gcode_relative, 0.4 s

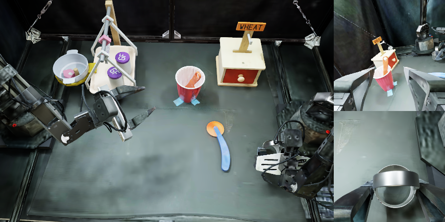R -85 -322 37, 76 0 -65, -1 -100 -1, 55. L -33 61 228, 52 -85 -3, -81 -48 -33, 54. Camera -427 -3 812, 52 1 -85, 3 -100 0

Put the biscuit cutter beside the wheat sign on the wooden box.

T1 G91 G1 X55.7 Y19.7 Z42.0 A-0.8 B0.4 C-0.4 S41.6
T2 G91 G1 X0.0 Y0.0 Z0.0 A0.0 B0.0 C0.0 S54.1
